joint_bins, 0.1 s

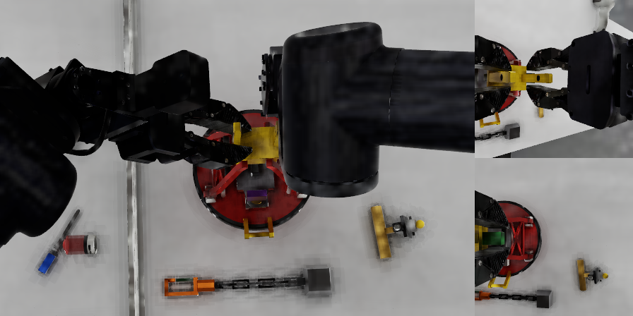R joints -94 -20 109 -94 128 -65 -32, 450 -81 184, 1 1 -100, -100 3 -1, 25. L joints -42 33 -52 -98 10 38 -59, 449 -9 211, -2 -70 -72, -100 2 0, 19. Camera 203 11 1071, 25 -2 -97, -8 -100 0

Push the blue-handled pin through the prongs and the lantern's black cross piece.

124 127 127 125 126 125 126 64 127 132 130 124 130 130 126 50
